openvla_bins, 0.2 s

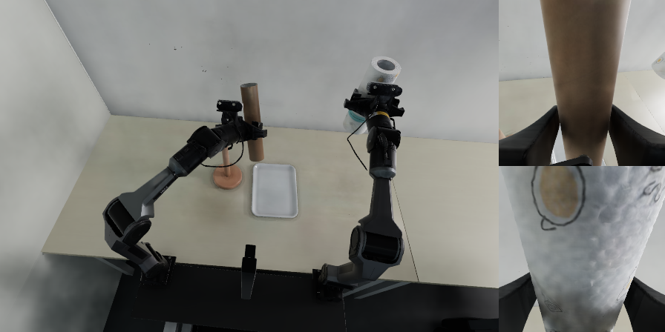R 371 -217 808, 18 -68 71, 98 17 -8, 80. L 8 -125 818, 50 -30 81, 87 17 -47, 49. Camera 1030, 2 -54 -84

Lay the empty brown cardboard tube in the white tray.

128 128 128 128 128 128 100 151 158 154 92 127 122 113
